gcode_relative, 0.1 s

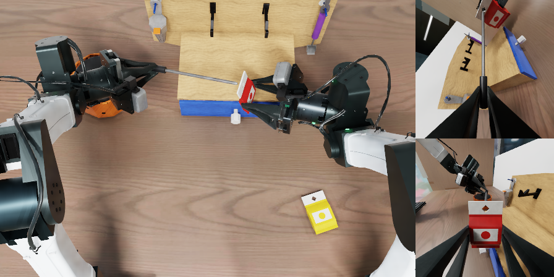R 384 -32 154, 29 95 -14, 96 -29 0, 48. L 443 162 150, 42 -87 -25, -53 -2 -85, 13. Camera 11 34 915, 35 2 -94, 1 -100 -2

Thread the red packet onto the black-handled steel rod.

T1 G91 G1 X0.0 Y0.0 Z0.0 A0.0 B0.0 C0.0 S3.0
T2 G91 G1 X-1.4 Y-5.7 Z-0.3 A0.0 B0.0 C-0.5 S0.0
